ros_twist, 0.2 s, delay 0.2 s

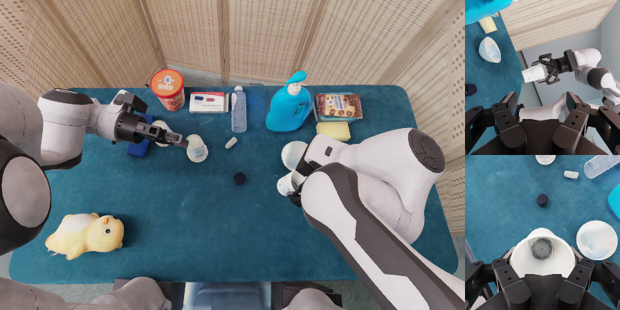R 334 -168 216, 9 33 -94, 89 -45 -7, 70. L 413 138 265, -19 -98 -5, -27 0 96, 72. Camera 153 -11 849, 37 2 -93, 6 -100 0

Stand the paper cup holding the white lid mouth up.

right_twist: {linear: {x: -0.010, y: -0.063, z: -0.126}, angular: {x: -0.31, y: 0.10, z: -0.27}}
right_gripper: {position: 0.070}
left_twist: {linear: {x: 0.042, y: 0.045, z: -0.041}, angular: {x: 0.41, y: -0.20, z: -0.09}}
left_gripper: {position: 0.072}
